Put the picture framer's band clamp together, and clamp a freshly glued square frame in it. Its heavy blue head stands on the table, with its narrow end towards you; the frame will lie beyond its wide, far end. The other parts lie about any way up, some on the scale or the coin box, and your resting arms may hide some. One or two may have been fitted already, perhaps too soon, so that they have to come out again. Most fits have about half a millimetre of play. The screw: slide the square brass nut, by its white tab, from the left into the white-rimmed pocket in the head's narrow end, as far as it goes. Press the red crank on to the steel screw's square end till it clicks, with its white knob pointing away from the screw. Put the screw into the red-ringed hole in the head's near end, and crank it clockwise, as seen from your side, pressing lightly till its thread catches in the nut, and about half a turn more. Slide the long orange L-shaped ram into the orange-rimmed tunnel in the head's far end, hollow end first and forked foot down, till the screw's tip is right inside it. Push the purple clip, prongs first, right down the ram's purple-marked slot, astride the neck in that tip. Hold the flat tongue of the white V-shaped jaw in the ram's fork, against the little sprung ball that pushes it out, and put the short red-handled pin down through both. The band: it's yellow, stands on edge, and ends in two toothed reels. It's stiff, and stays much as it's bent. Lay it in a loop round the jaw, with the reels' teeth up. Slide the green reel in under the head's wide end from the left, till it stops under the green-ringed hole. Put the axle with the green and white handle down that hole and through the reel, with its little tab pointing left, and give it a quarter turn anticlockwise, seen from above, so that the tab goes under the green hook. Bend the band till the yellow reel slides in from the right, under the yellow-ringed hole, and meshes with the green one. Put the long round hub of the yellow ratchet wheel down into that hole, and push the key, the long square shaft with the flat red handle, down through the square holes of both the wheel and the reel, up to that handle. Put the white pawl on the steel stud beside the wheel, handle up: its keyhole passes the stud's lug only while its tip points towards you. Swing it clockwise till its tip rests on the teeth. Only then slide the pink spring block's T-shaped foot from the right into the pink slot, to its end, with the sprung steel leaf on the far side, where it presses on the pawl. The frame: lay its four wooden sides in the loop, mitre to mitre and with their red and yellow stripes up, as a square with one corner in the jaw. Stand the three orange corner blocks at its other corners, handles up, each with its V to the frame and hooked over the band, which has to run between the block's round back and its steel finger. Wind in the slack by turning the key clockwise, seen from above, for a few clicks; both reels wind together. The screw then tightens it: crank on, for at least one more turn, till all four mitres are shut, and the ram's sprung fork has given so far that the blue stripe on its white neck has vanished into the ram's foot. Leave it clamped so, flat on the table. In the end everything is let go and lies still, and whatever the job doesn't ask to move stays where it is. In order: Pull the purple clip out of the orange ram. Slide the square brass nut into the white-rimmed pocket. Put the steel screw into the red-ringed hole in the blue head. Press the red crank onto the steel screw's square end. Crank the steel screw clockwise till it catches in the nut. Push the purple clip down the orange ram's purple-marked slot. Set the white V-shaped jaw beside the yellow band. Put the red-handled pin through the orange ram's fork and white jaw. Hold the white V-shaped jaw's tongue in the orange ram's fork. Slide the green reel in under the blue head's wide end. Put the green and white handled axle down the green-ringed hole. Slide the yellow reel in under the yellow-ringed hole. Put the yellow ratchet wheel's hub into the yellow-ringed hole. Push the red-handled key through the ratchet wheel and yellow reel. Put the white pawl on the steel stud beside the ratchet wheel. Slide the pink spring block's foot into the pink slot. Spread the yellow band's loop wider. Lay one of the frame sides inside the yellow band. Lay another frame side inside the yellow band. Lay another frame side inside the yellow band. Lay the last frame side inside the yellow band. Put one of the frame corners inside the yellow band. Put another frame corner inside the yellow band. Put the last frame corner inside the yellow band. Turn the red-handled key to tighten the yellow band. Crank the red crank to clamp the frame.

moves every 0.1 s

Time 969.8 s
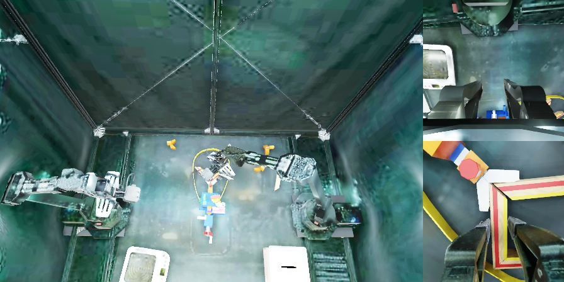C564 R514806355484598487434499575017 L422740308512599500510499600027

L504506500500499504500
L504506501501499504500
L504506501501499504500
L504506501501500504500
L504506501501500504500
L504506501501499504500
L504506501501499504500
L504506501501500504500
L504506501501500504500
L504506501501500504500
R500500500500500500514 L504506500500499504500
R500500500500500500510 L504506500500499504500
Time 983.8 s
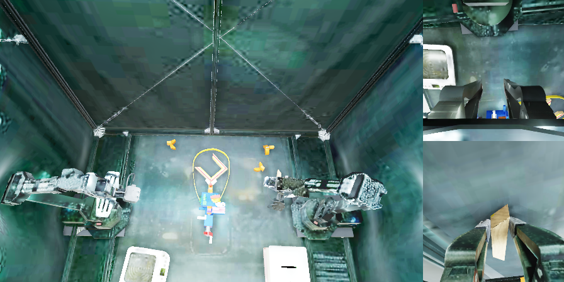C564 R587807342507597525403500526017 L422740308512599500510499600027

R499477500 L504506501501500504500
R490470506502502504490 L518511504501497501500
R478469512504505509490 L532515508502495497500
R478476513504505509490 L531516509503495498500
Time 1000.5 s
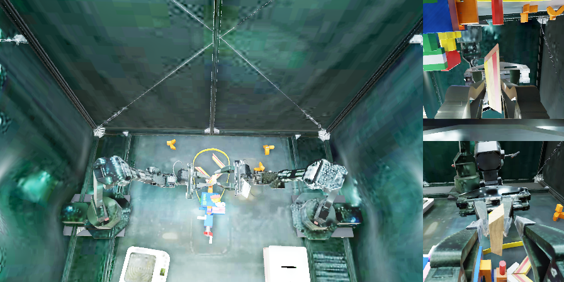C564 R510767339400501502502501600036 L507775337600497498502494600018

R513496503
R512496504
R512496504
R512497503
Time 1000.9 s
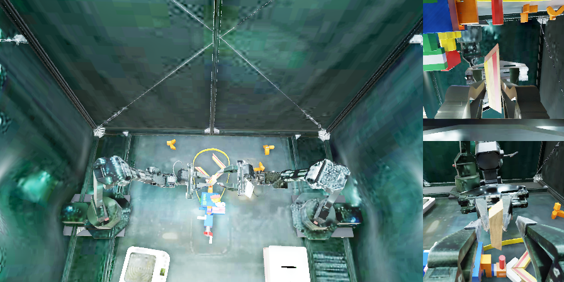C564 R513767339400501502502501600039 L507775337600497498502494600018

R512497504
R508497503
R506497504
R504498503
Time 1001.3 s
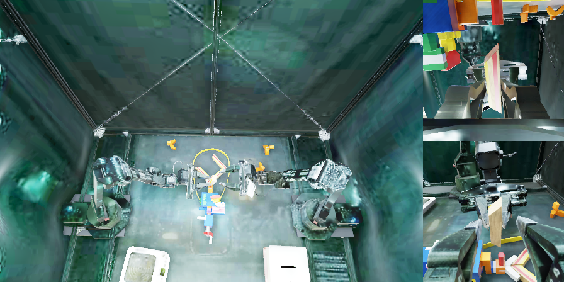C564 R515767339400501502502501600039 L507775337600497498502494600018

R504498503
R504497503
R503498503
R503498503
R503498503
R503498503
R503498503
R503498502
R502498502
hold
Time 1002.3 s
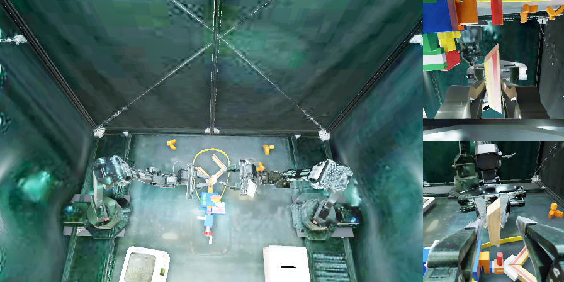C564 R516766339400500502502500600039 L507775337600497498502494600018

hold
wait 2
R499509512500499497507
R497517524500497493507
R498524536499498491507 L504503507500498504490
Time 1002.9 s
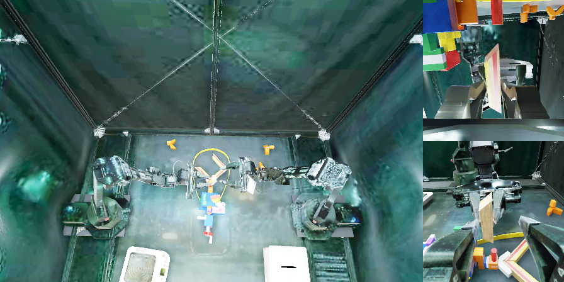C564 R516769344400505500500499600046 L507776337600498498502494600018

R500527538500499490500 L508504513501496507490
R500526533500498491500 L511503517501495508490
R503526532500498491500 L513499522501493508490
R505526533500499490500 L514498526501492509490
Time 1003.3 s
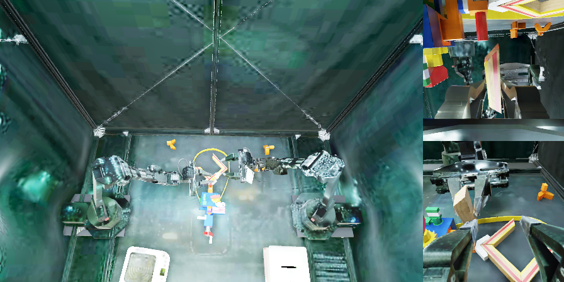C564 R517777354401514498498499600048 L510780342600509503497493600018

R507525533500500490500 L514497527501492509490
R509524533500500491500 L512497528501491509490
R511525533500500491500 L511498528501491509490
R511523532500501492500 L510496526501491508490
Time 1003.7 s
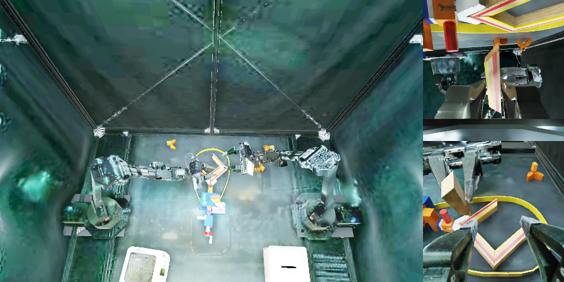C564 R520785365403525498497499600048 L513783351597523513489491599018

R512522530500501492500 L509496529500490510490
R512522529499501492500 L508497533499488513490
R508515520499501495500 L506496535498487514490
R503507511 L504495534497487514490
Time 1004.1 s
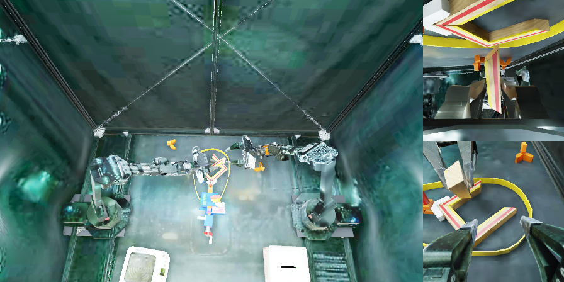C564 R525792374406534499499499600048 L515787363587542527475490596018

R499502504 L501494532497488514490
R498502503 L500494530496488513490
R498502503 L497494526495488513490
R498502502 L495495523494488514490
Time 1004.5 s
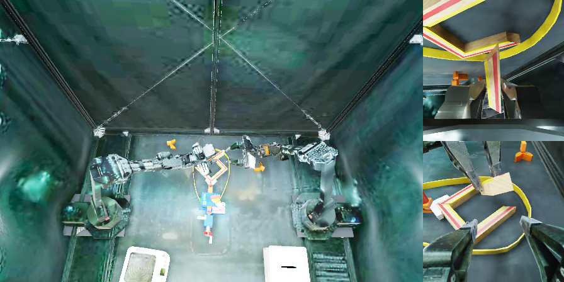C564 R525792374406534499498499600048 L513789372573559535464489593017

R498501502 L493497518493489515490
R498501502 L491498516492489515490
R498501502 L490499512491490515490
R498501502 L488500510490490515490
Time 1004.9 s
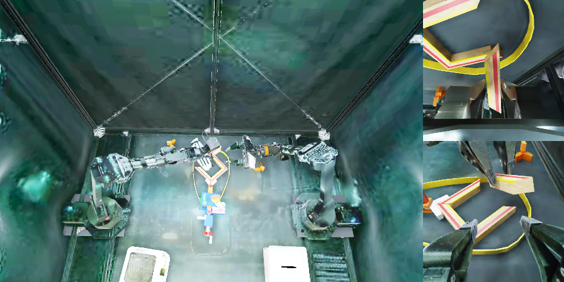C564 R525792374406534499498499600048 L508790377554576536454491588017

R498501502 L487499506489491514490
R498501502 L487499502489492514490
R498501502 L486500498489493514490
L486500496488494514490
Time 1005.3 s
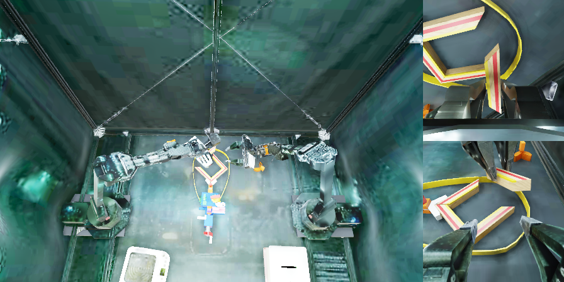C564 R525792375406534499499500600048 L503792377537588530447493585017

L486504494488495514490
L488505493489496512490
L491503495493497508490
L497502497496498504490
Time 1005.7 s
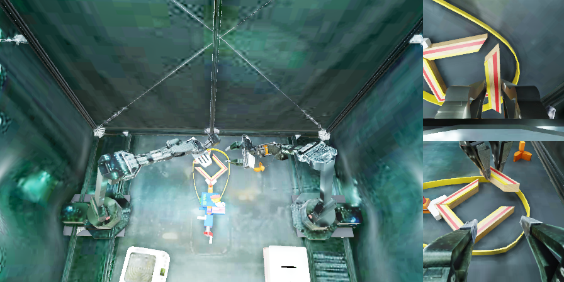C564 R525792375406534499499500600048 L497796374520596519443496582017

L501503499
L502503501
L503503501
L502504501500499500490
